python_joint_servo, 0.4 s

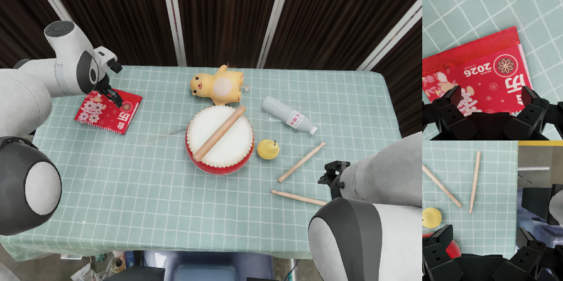R joints 0 -40 0 -154 -1 113 46, 328 -252 306, -3 -1 -100, -100 1 3, 85. L joints 13 39 0 -95 2 134 -2, 668 407 82, 0 2 -100, -52 -85 -2, 85. Camera 248 -5 844, 35 3 -93, 9 -100 0
right.servo_j([0.005, -0.692, -0.002, -2.684, -0.015, 1.969, 0.805])
right.gripper.move(0.085)
left.servo_j([0.228, 0.683, -0.003, -1.650, 0.031, 2.337, -0.028])
left.gripper.move(0.085)

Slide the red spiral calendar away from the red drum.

left.servo_j([0.276, 0.792, -0.013, -1.494, 0.010, 2.278, 0.029])
